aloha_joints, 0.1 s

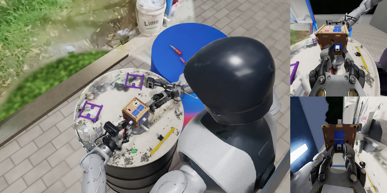R joints -38 -36 11 -96 59 -23 34, 381 -27 133, 20 98 2, 0 2 -100, 27. L joints 47 -36 -24 -85 62 -46 43, 373 99 132, 9 -100 2, -100 -9 0, 23. Camera -13 398 1192, 36 -37 -86, -72 -70 0
[0.819, -0.635, -0.414, -1.482, 1.075, -0.810, 0.744, 0.19, -0.659, -0.623, 0.197, -1.674, 1.035, -0.399, 0.589, 0.22]

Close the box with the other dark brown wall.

[0.735, -0.600, -0.420, -1.457, 0.906, -0.861, 0.443, 0.20, -0.665, -0.579, 0.199, -1.678, 1.054, -0.421, 0.626, 0.25]
